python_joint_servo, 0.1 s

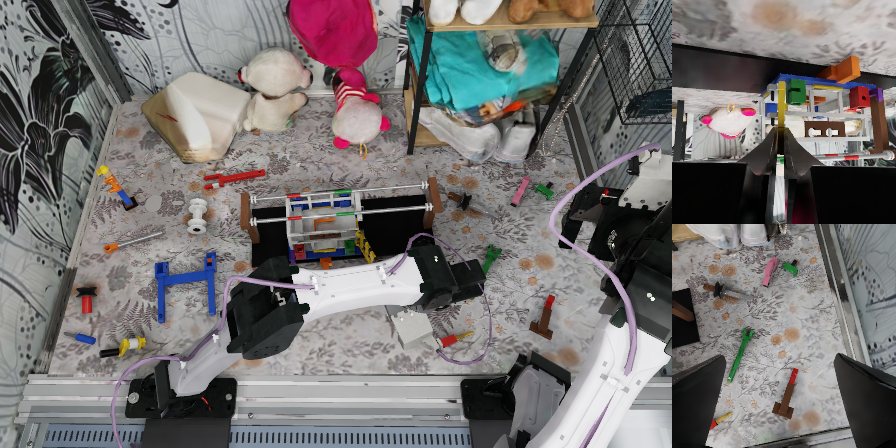R joints -34 45 69 -57 -20 -12, 203 -379 313, 85 -15 -50, -17 -98 0, 89. L joints -74 131 113 -78 -28 80, 225 -61 99, 43 24 -87, -43 90 4, 5. Camera -157 -10 963, 49 3 -87, 1 -100 -3
right.servo_j([-0.599, 0.777, 1.208, -0.998, -0.357, -0.217])
right.gripper.move(0.089)
left.servo_j([-1.291, 2.280, 1.977, -1.367, -0.483, 1.403])
left.gripper.move(0.005)

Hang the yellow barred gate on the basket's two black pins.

right.gripper.move(0.090)
left.servo_j([-1.292, 2.275, 1.960, -1.319, -0.487, 1.421])
left.gripper.move(0.000)
